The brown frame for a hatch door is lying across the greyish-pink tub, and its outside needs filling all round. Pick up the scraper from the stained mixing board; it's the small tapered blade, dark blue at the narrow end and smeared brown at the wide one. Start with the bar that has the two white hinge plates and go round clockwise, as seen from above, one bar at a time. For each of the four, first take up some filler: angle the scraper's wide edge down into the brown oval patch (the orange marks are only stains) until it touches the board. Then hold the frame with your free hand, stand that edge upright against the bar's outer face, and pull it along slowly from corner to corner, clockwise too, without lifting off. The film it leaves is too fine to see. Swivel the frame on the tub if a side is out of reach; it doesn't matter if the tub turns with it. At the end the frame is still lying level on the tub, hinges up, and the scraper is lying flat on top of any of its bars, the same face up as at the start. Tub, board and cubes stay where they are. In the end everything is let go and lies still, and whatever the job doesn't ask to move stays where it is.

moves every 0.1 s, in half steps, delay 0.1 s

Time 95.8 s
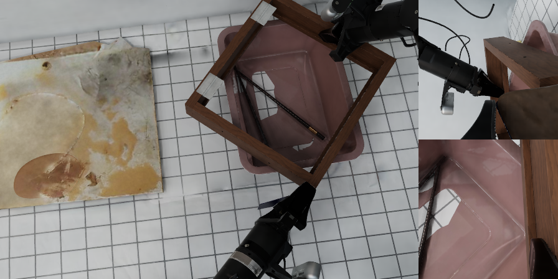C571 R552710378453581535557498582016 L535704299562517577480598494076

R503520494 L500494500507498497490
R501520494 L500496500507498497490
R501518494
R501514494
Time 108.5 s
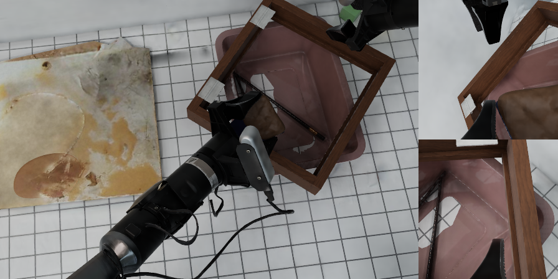C571 R557693373454580538561497580067 L526685324566534567538563432076

R552458467516502498500 L653508463431488463490
R549458469518504499500 L624532468430482469490
R549456471520506499500 L595556476429478477490
R549456471520506499500 L550588487427470487490
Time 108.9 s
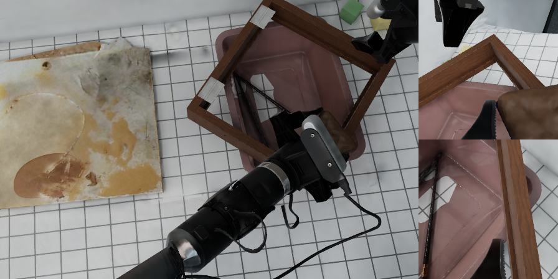C571 R567690367456579543563492578067 L548689318568545558552525419076

R549456471521506497500 L523610497428466495490
R531464482516504498500 L504578501452476499490
R513470496514500500500 L500540502474486500490
R499476504510500502500 L500504502492496499490
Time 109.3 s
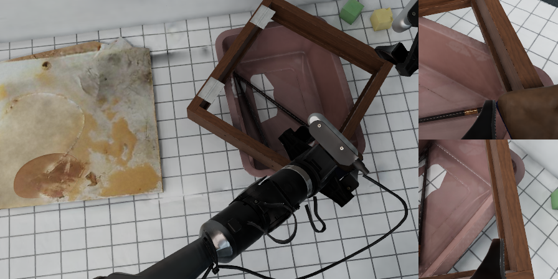C571 R574687362459577549564487575067 L551705317561561551564500423076

R495478505508500501500 L501488506
R495478505508500501500 L499488506
R495478505508500501500 L499490506
R495480505508500501500 L497492506
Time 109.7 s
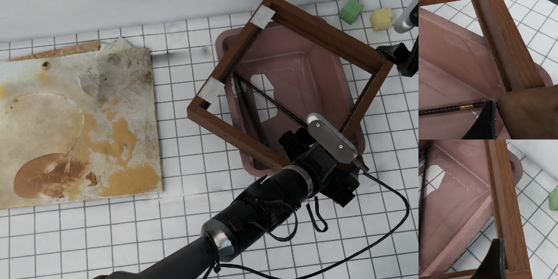C571 R574686363459576550565486575067 L551704317561561550565498424076

R497486504 L497496504
R498492502 L497498504
L497498504
hold
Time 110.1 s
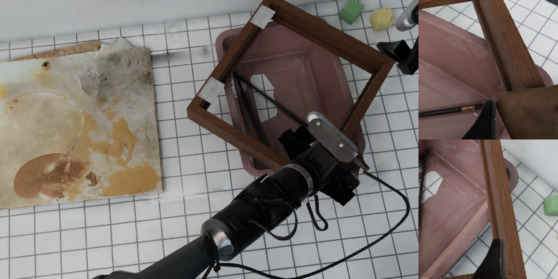C571 R573684363458575552565484575067 L551704317561561551565498424076

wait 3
L500500500
L502504500
L502506502
L502506502
L502510502
L502512502
L502514502
L502516502
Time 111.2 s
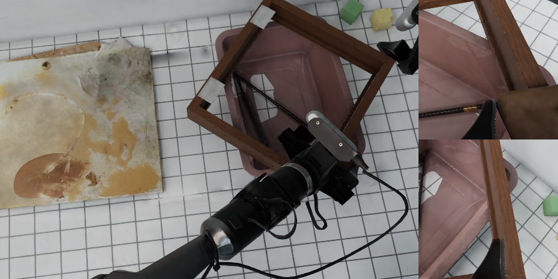C571 R573684363459575552565484575067 L551704318561561551565499424076

L502516500
L502518500
L502520500
L502520500
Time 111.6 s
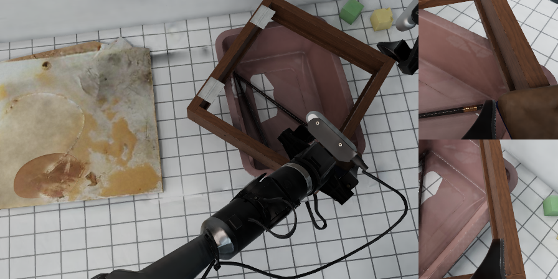C571 R573684363459575552565484575067 L551705318561561551565499424076

L500520500
L500520500
L500522500
L500522500
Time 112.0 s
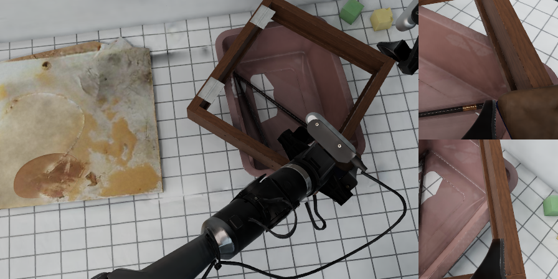C571 R573684363459575552565484575067 L551706318561561551564499424076

L500524500
L500526500
L498528498
L500500500500500500490
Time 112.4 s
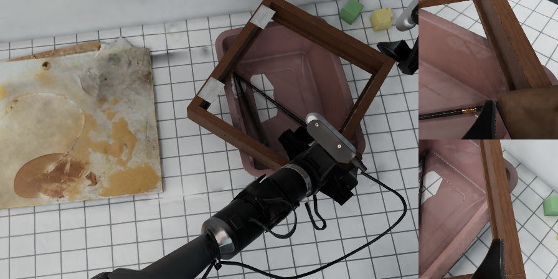C571 R573684363459575552565484575067 L551706318562559551564499423076

hold
hold
L500504500
L500504500500500500519
L500504500500500500519
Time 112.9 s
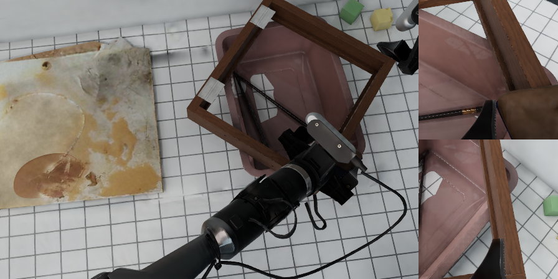C571 R573684363459575552565484575067 L552706318562559551564499424081

L500504500500500500512
hold
L496478497
L495452495
L475430480
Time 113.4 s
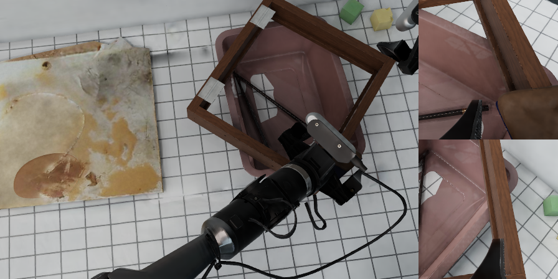C571 R573684363459575552565484575067 L551705318562560551564499424093

L459414465
L455432461
L463462466
L472486471
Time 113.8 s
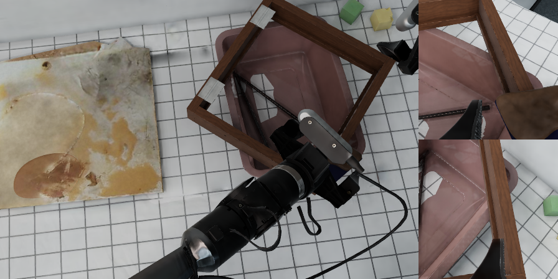C571 R573684363459575552565484575067 L546692314563558552565499424093

L477496476
L481496481
L485494481
L484494483
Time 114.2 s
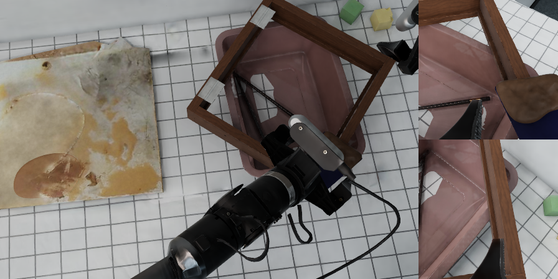C571 R573684363459575552565484575067 L543690311562558552565499424093

L484494483
L486496484
L490498486
L494502489
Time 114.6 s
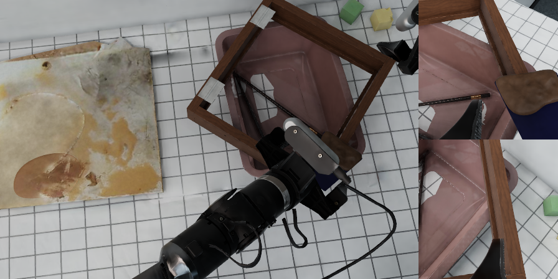C571 R573684363459575552565484575067 L541688310562558552565499424093

L497504491
L497504493
L497504493
L497504493
L499502494
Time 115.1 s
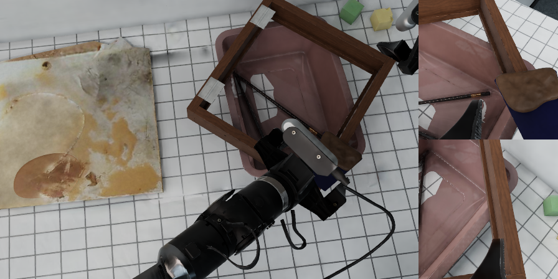C571 R573684363459575552565484575067 L540688309562559552565499424093

L501502496
hold
hold
hold
